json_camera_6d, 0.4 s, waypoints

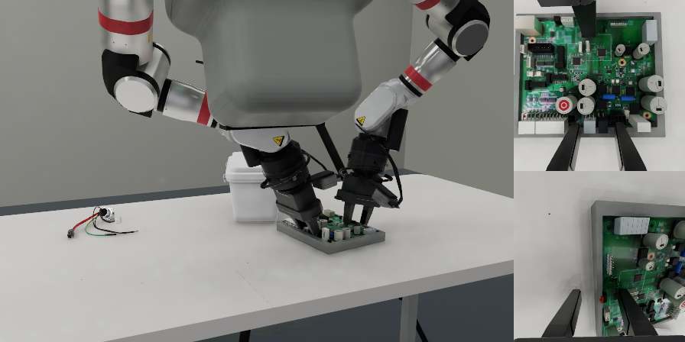R 230 112 1212, -22 97 7, -82 -15 -55, 44. L 108 121 1122, 44 78 44, 53 17 -83, 39. Camera 382, 0 -98 -20
{"right": {"position": [0.230, 0.112, 1.212], "rotation": [0.526, 0.174, -0.832, -0.821, -0.148, -0.551], "gripper": 0.044}, "left": {"position": [0.108, 0.121, 1.122], "rotation": [0.726, -0.601, 0.336, 0.527, 0.172, -0.832], "gripper": 0.039}}

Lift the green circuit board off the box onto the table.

{"right": {"position": [0.232, 0.101, 1.211], "rotation": [0.522, 0.175, -0.835, -0.825, -0.146, -0.546], "gripper": 0.044}, "left": {"position": [0.104, 0.112, 1.117], "rotation": [0.728, -0.596, 0.338, 0.526, 0.169, -0.834], "gripper": 0.039}}
